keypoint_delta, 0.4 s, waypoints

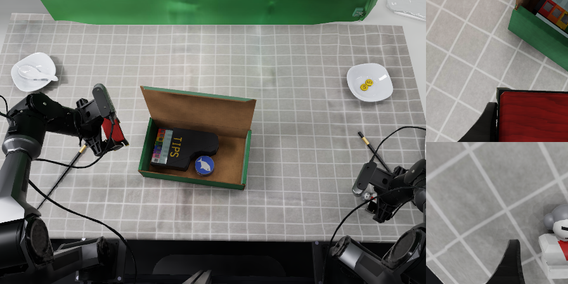R 403 827 139, 0 100 0, 53 0 85, 60. L -261 732 291, 37 91 18, 43 1 -91, 76. Camera 856, -2 94 34, 100 2 0

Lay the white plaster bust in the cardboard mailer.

R500515501500500502495501495 L500499501495499509504501488
